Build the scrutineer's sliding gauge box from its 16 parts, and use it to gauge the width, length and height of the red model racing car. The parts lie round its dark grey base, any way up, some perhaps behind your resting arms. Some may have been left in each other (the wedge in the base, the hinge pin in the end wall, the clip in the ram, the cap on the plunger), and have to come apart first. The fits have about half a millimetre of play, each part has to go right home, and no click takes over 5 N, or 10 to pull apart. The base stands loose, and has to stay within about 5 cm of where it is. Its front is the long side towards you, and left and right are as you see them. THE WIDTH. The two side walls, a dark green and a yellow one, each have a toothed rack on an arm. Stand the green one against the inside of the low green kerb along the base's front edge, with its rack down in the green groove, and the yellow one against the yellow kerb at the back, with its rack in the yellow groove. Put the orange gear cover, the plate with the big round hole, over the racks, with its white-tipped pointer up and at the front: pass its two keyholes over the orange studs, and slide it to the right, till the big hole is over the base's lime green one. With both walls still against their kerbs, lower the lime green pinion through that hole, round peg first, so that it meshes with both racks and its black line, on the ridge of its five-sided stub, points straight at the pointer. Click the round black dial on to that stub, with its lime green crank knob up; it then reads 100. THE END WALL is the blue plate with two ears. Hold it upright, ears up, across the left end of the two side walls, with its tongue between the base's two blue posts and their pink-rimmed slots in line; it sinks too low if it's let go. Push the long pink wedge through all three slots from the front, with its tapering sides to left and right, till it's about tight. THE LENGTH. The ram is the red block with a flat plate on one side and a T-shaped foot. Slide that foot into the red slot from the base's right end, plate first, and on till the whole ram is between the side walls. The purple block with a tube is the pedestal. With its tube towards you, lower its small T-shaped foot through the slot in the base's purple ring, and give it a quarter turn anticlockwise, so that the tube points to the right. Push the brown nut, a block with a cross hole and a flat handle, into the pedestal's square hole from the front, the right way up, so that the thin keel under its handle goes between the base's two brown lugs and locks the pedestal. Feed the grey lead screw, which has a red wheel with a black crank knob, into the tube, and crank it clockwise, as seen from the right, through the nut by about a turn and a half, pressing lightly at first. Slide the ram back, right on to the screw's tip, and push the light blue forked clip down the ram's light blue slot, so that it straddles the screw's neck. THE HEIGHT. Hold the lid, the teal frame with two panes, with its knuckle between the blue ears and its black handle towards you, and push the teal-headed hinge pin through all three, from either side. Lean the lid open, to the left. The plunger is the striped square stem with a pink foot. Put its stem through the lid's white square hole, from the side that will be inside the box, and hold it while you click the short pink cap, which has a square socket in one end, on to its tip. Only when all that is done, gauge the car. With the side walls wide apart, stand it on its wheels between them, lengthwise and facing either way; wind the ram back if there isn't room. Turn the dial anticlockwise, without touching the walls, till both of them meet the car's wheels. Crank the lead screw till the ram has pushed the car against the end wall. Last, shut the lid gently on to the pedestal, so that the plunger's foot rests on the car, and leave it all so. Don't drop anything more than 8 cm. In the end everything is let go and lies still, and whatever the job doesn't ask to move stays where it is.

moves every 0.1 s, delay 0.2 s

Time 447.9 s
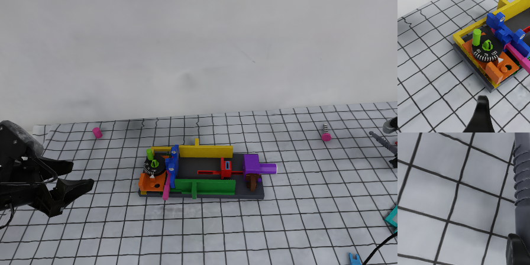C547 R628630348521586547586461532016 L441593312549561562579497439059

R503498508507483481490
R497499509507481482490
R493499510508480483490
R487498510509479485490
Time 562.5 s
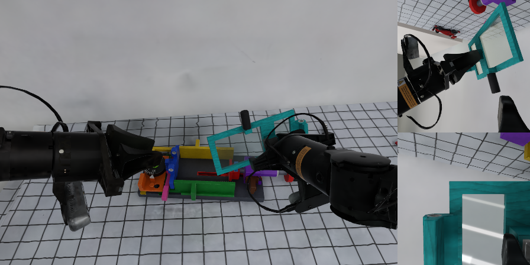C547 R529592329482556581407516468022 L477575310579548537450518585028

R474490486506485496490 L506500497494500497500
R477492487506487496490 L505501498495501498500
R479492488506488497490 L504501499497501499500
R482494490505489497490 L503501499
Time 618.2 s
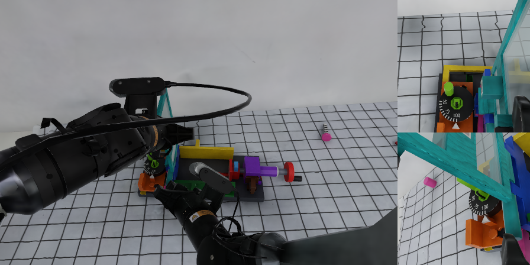C547 R482620322460546579571570495022 L479588334507569572600493496007

hold
hold
L499500501500500499494
L498500502499500498494
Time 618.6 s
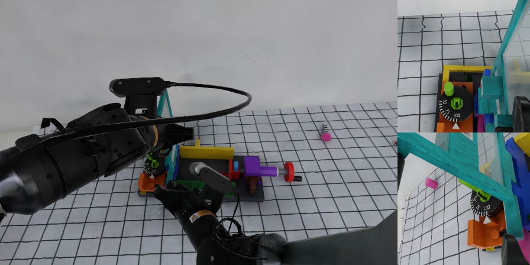C547 R482620322460546579571570495022 L479588334507569572600493496007

L494500503499501494494
L490500502499501491494
L491501501499501491494
L493501501500501492494
L496501500500501495519
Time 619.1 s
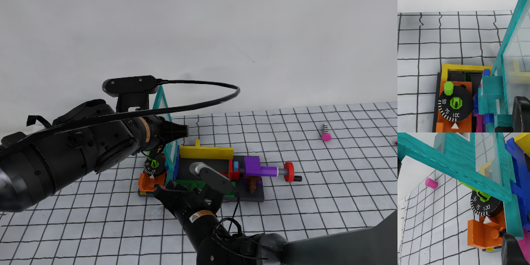C547 R482620322460546579571570495022 L476587334513569571599485496007

L498501500500501497519
L500501500501501498514
L502504501
L502505501
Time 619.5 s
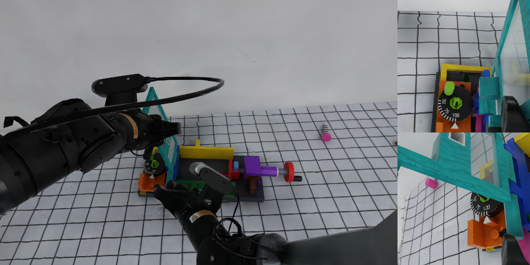C547 R482620322460546579571570495022 L474586334515568572598482496024

L502505501
L501502497
L500498492
L499492487
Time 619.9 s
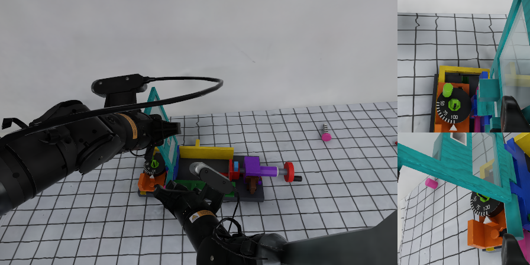C547 R482620322460546579571570495022 L475587334516568572598482495024

L497488484
L497489483
L498491485498500501500
L499494488
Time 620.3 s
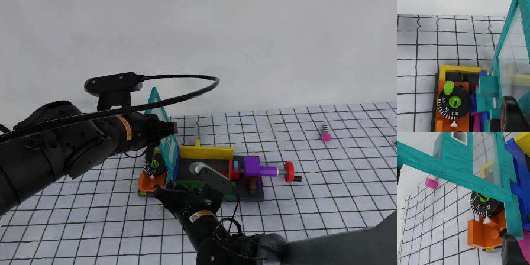C547 R482620322460546579571570495022 L473582330516567573598481496024

L499495490
L500493491
L500492491
L501491492
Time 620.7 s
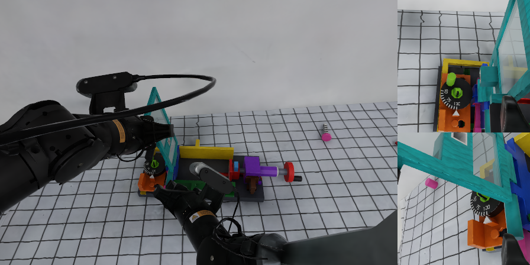C547 R482620322460546579571570495022 L472581328515568572598482496024

L501492493
L501494495
L502496497
L502497498
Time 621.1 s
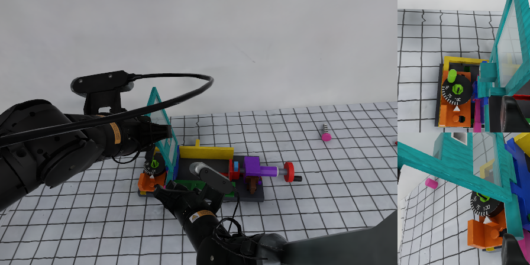C547 R482620322460546579571570495022 L472579326515568572598482496024

L502497499
L502497499
L502497499
L502498499
hold
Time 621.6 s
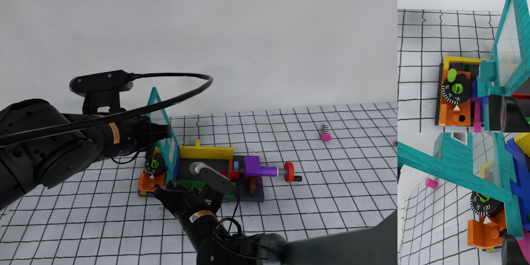C547 R482620322460546579571570495022 L472579326516568572598482496024

hold
hold
hold
R506499507500501499500 L500494500
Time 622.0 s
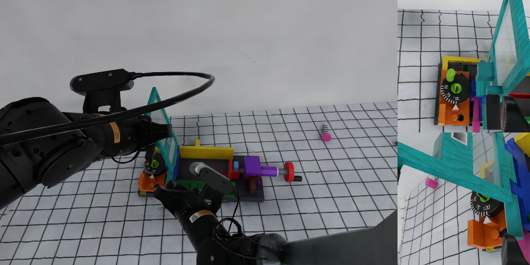C547 R482620322460546579571570495022 L473579325516568572598482496024

R512497514501501498500 L500489500
R520495522502502496509 L500481499
R528495529502503494509 L499476499
R529496530502503493505 L499475499
R531497529502502492500 L498476501
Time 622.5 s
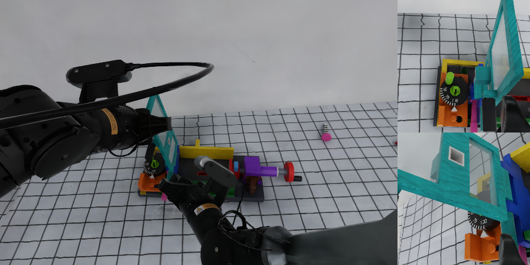C547 R488617329464545582573568494031 L473572326516568572598481496024

R532497528502502492500 L497477503
R534498528502502492500 L496478504500499501500
R535500527501502491500 L495485512501498502500
R536502526500502491500 L493493520503498503500
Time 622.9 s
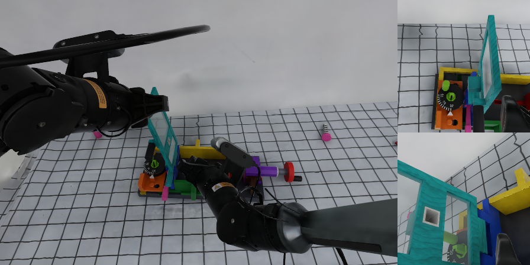C547 R498615337471545584577563493031 L473563325518566573598481494024

R536504525500501490500 L492497526504498504500
R537507524500501490500 L490502533506498505500
R537509523499502490500 L488504540508498505500
R538510522499502490500 L486507545510498505500
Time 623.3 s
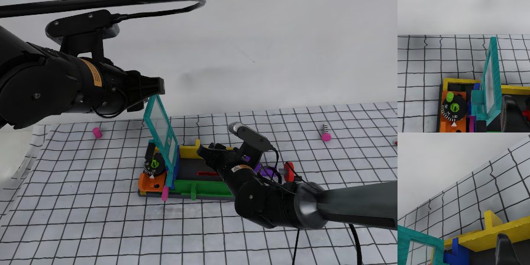C547 R511615347480547586584554491031 L471561333514564576599484496024

R525508514498501493500 L490506533508499504500
R526509512498501493500 L488509533508500505500
R530510513498501492500 L484514535507500506500
R537512516497501491500 L480518541508500507500
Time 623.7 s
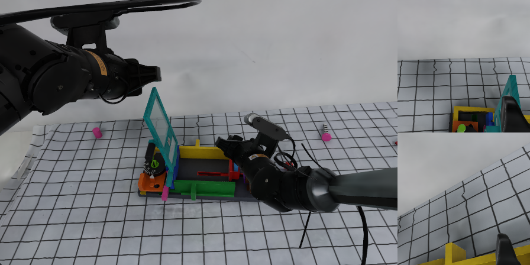C547 R520617352485548587587548488031 L468561342511558581599486496024

R528509512498501493500 L485517531506500506500
R528509510497501493500 L483518530506501506505
R531510510497501492500 L480519532507501506505
R538512512496501491500 L476521536508502507500
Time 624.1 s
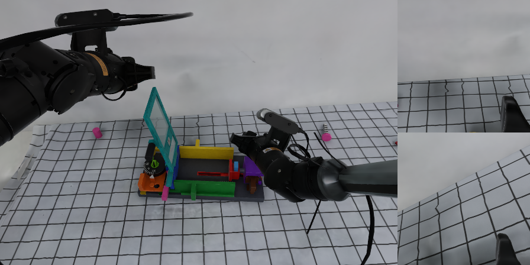C547 R530619357492550586590541485031 L463565352508552585600492495026

R529510509497501493500 L482519527506501506500
R530510507497501493500 L481520525506502506500
R533511506496501492500 L477522526506503506500
R540513508496501491500 L473526529507504506500
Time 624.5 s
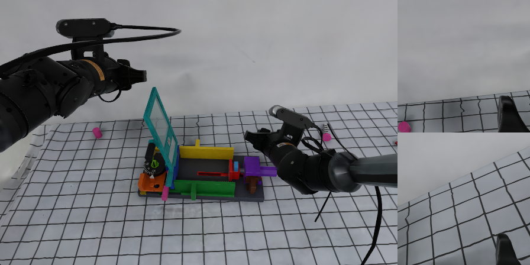C547 R542621360499552585593532481031 L456570362507544589600499493028

R530510505496501493500 L479522522505503505500
R530510504496501494500 L478524519505503504500
R533511503495501493500 L475526518505504503500
R541513503494502492500 L471530520506505504500
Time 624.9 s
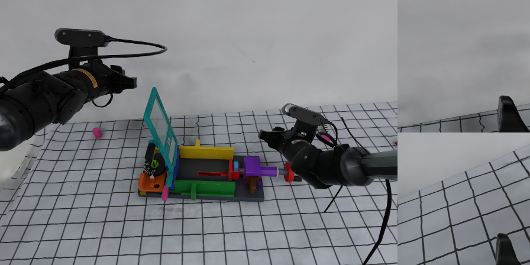C547 R553623363506554584595524478031 L448576369507539592599505490028

R530511502496501494500 L477526514504504503500
R530511501495501494500 L477527510504505502500
R533511500495501494500 L474529507505505501500
R541513499494501492500 L470533507506507502500
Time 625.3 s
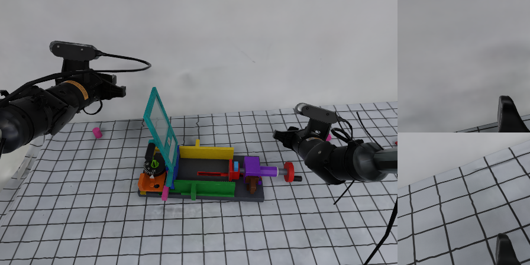C547 R563624364511556582595517475031 L441582374509534594599508487028

R531512498495501494500 L477528505504505502500
R530511497495501494500 L478530501504505500500
R532512496494501494500 L477532498504506499500
R539514495493501494500 L474537496504507499500
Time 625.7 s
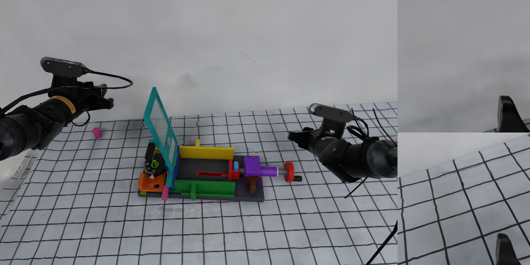C547 R575627364518558580596508472031 L432591376515528595598511482028

R529512496494501496500 L479530496502505499500
R520510496495500497500 L482531495501504498500
R514510496495500498500 L482534495501504497500
R515510495495500498500 L480541494501504497500
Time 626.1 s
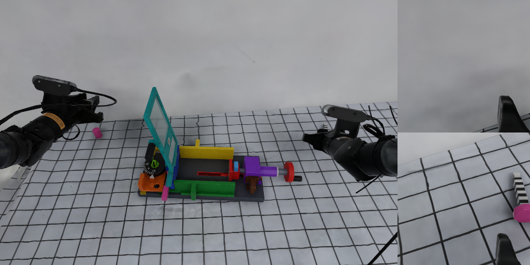C547 R584628363523560577595503470031 L424599375519525595597510478028

R512509495496500499500 L484534494500503497500
R507509496497500500500 L485535493499502497500
R503508497 L486537493498502496500
R501507498 L483543492498502495500
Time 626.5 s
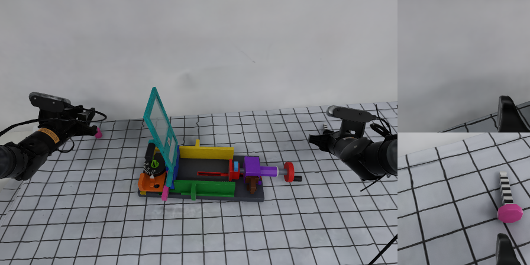C547 R588629363524561576595500469031 L419609374522523595597508476028

R501507497 L486534492498501496500
R501507497 L487531491499501496500
R501506498 L489528491500501496500
R500505498 L489528491500501496500
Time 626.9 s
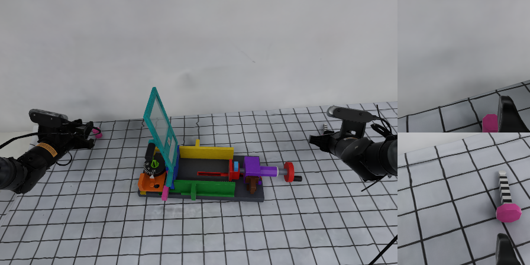C547 R588629363524561576595499470031 L414620373523525594597504475028

R500503499 L490526491499501496500
L492522492500501497500
L494516494
L495513494501501498500
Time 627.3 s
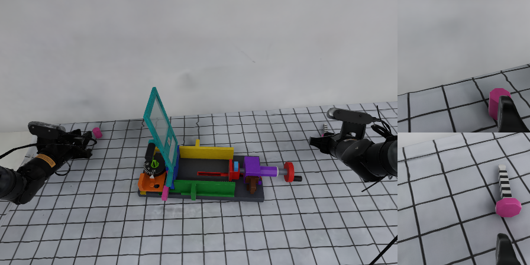C547 R588630362524562575595500470031 L411628370525525594597500475028

L495510495
L495509495500500497500
L495509495
L496510495
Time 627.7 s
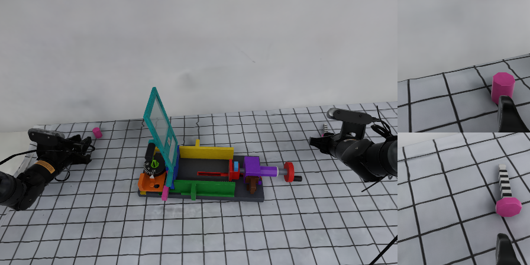C547 R588630362524562575595500470031 L410631369525524594597499474028

L496510495
L497507496
L498504496
L498502497
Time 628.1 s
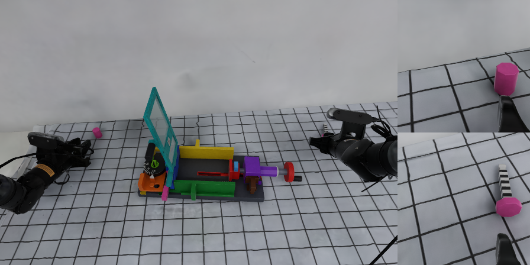C547 R588630362524562575595500470031 L409633368525525594597498475028

L499502497
L499502497
L499502497
L499502498
L500502498
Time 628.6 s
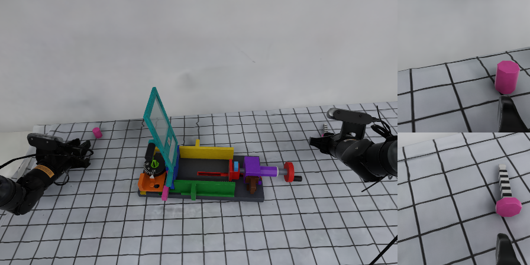C547 R588630362524562575595500470031 L409633368525524594597498475028

L500502499
hold
hold
hold
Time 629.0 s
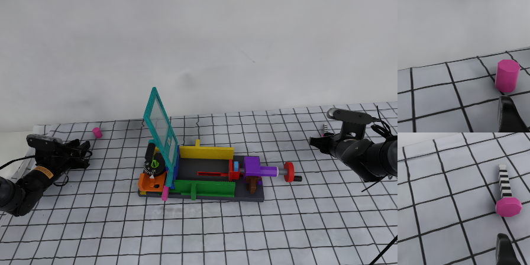C547 R588630362524562575595500470031 L409634368526524594597498474028

hold
R501502503 L502501504
R502505507 L504502508
R505511515502501499500 L507504518500499499500
R506514522503501499500 L508506526
R505509518503501499500 L507505522
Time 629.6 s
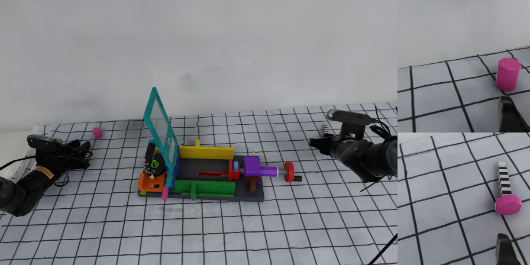C547 R588634364524563574595500470031 L409635370526523594597498474028

R506505518503501499500 L506505520498498499500
R506503519503501499500 L504505519498498499500
R506503519503501499500 L504505520
R505503516503501499500 L504504517
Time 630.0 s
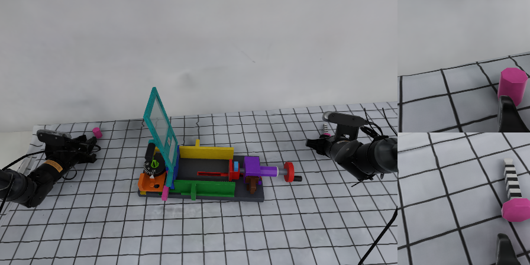C547 R590639369524563574595500469031 L411636377525523594597498474028

R504501514 L503504514
R504500512 L503503512
R505499512 L502502512
R504499512 L503502512
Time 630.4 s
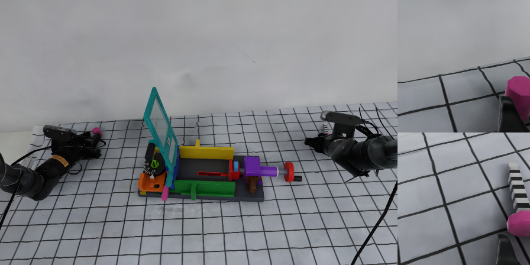C547 R591641372524563574595500469031 L412637380525524594597498474028

R503498510 L502502510
R503497508 L502502508
R503497508 L502501507
R502496507 L501501506
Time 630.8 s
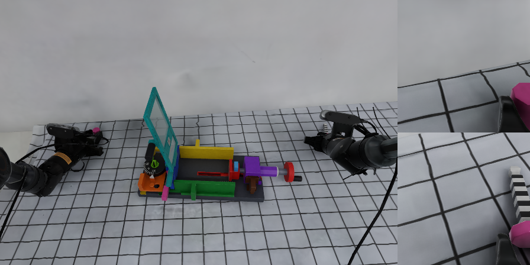C547 R591643374525562574595500469031 L413638382525524594597498475028

R501496505 L501500505
R501496504 L501500504
R501495504 L501500503
R501495504 L501500503
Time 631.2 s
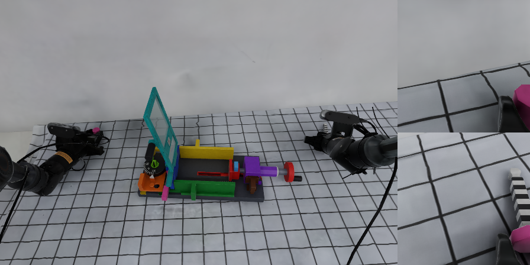C547 R592643374525562574595500469031 L413638383525524594597498475028

R500495504 L501500503
R501496503 L500499502
R501497502
R501498502
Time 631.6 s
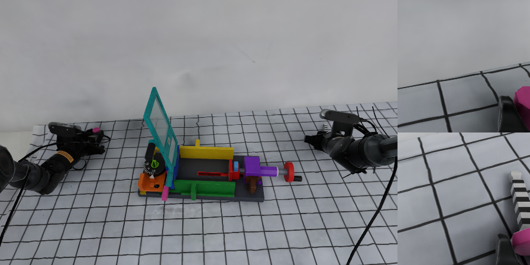C547 R592642375525562575595500469031 L413638384524525594597497476028

R501498501
hold
hold
hold
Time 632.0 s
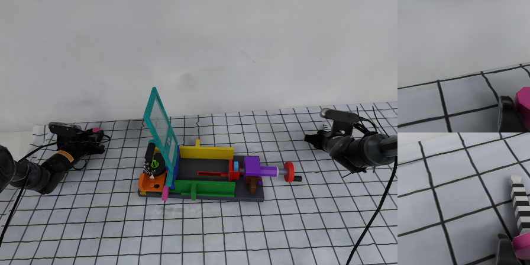C547 R592642375525561575595500468031 L413639384524525594597497476028

hold
R500500500 L500500501
R500499500 L501500502
L501500502
hold
L501502500
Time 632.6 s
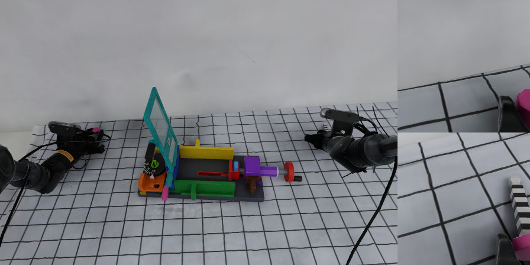C547 R592642375525561575595500468031 L413638384524524594597497476028

L500502500
R500499500500500500469 L500502500500500500471
R500499500500500500469 L501502500500500500471
R500500500500500500476 L501501500500500500479
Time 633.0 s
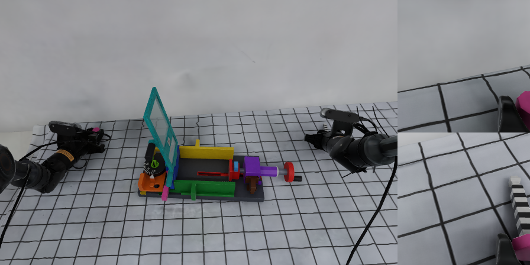C547 R592642375525561575595500468025 L413638385524524594597497476022

R500499500500500500476 L501501500500500500479
R500499500500500500476 L501501499500500500479
L500501499
hold
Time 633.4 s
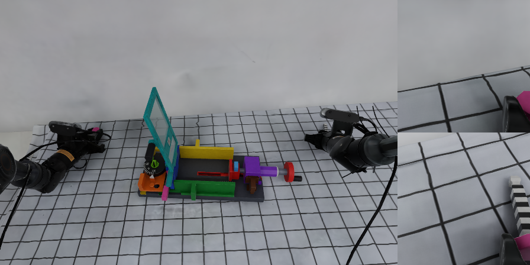C547 R592642375525561575595499469025 L413638385524524594597497476022

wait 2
R500494500 L500495499
R499488499 L500488499
R499479499 L500479499
R499474498 L499470498
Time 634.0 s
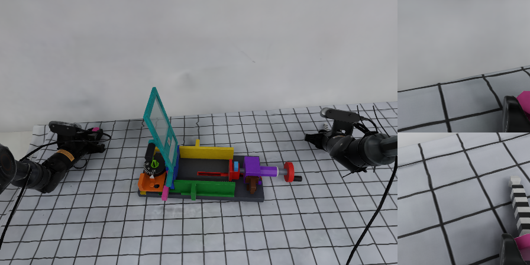C547 R592640375526560576595499468025 L413638385524524594597497476022

R498482498 L500473499
R498491499 L500482499
R498499500 L499492498
R498501500 L499496498
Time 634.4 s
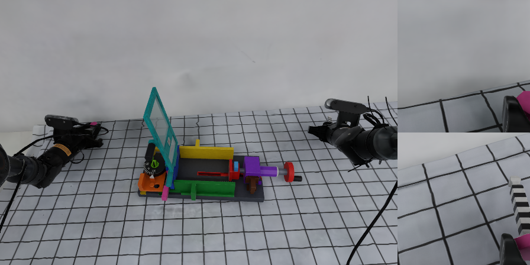C547 R593633375526560576595500468025 L413631385524524594597496476022

R498501500 L499495498
R498501500 L499495499
L499496500
L500498500
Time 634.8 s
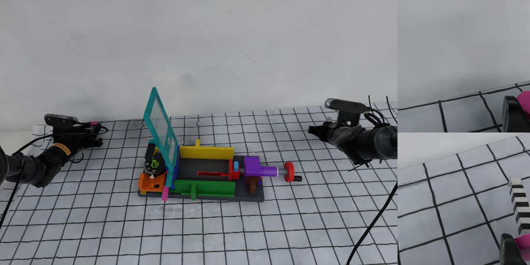C547 R592633375526561575595500468025 L413631385524524594597497476022

hold
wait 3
R492500502499497500490 L496498501499497499490
R485500503498493500490 L493496502499493499490
R470500505495487501490 L485493502497487497490
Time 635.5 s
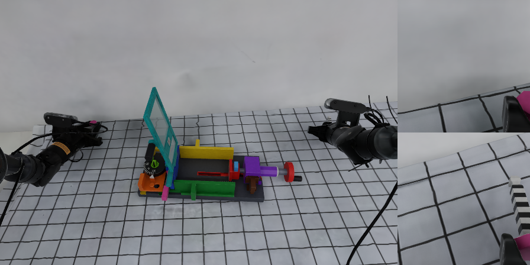C547 R591633375524561575595500469025 L413630384523525594597497477022

R459500505494483501490 L478490502496482495490
R463499504495484500490 L483491501497485496490
R460498502495484501490 L483492499497485495490
R458497501495482501490 L483493497496484494490
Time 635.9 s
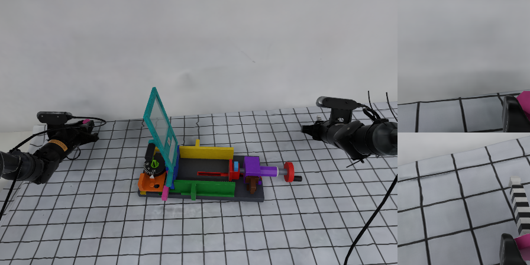C547 R583633377513565575598500482025 L407628385510528596599492492022

R463497500496484501490 L486495497496486494490
R460496499496483501490 L486495494495485493490
R457495498496481500490 L487496491495484492490
R463495498497484500490 L490497492495487493490
